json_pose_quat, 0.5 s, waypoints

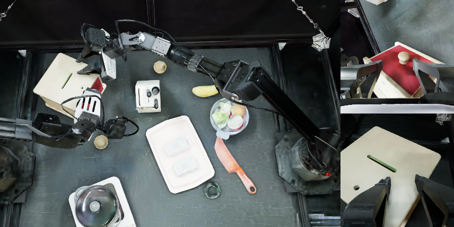R 286 220 131, -12 92 -38, 99 14 3, 30. L 189 182 92, 73 -9 -68, -63 32 -71, 50. Camera -215 -23 1007, 36 -2 -93, -4 -100 1
{"right": {"position": [0.286, 0.220, 0.131], "rotation": [0.410, -0.539, -0.634, -0.374], "gripper": 0.030}, "left": {"position": [0.189, 0.182, 0.092], "rotation": [0.299, -0.521, 0.754, -0.264], "gripper": 0.050}}

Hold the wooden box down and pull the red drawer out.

{"right": {"position": [0.284, 0.220, 0.112], "rotation": [0.413, -0.546, -0.634, -0.361], "gripper": 0.029}, "left": {"position": [0.205, 0.183, 0.068], "rotation": [0.304, -0.523, 0.752, -0.263]}}
